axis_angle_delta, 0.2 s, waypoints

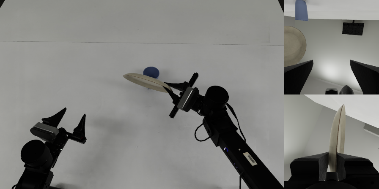R 363 -85 233, 57 82 -4, -75 50 -43, 8. L 264 229 192, 95 -32 -6, 32 95 -5, 76. Camera -44 -16 850, 51 1 -86, 2 -100 0

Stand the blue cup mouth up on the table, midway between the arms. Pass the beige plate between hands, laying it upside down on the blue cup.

right position: 2.2 0.5 -0.4; rotation: -0.44 -0.75 -0.49 20.6; gripper: 0.1
left position: -1.1 5.0 -3.3; rotation: 0.17 0.06 0.98 13.3; gripper: 8.7
